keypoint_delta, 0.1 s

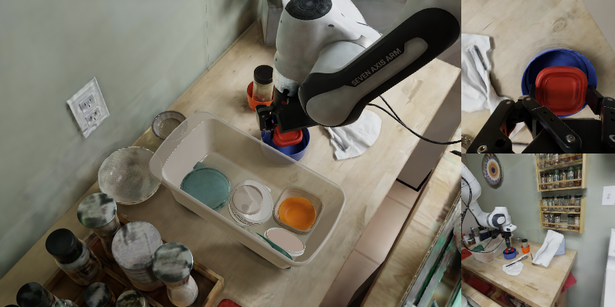R 123 805 553, 0 100 0, -97 0 -25, 67. Camera 869, 0 85 52, 100 0 0

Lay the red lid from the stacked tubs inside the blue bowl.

R500525499484500496516501505
